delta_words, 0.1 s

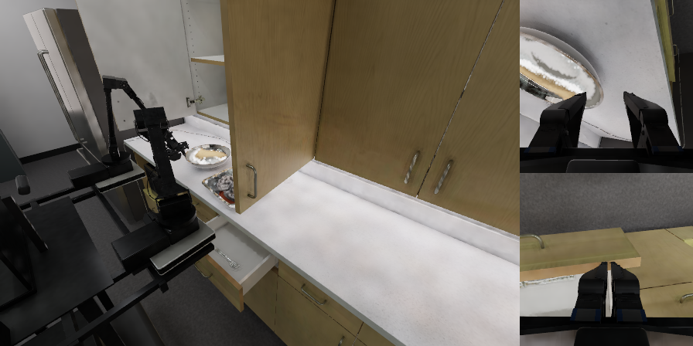R -375 775 758, -11 99 12, -69 -16 70, 3. L -477 644 1233, 4 86 51, -91 24 -33, 48. Camera 780, 0 52 85, 100 0 0

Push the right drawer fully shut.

R left 8 down 5 near 11 ccw 5 tipright 1 close 1 L left 5 down 10 away 34 tipaway 4 ccw 5 tipright 3 open 1
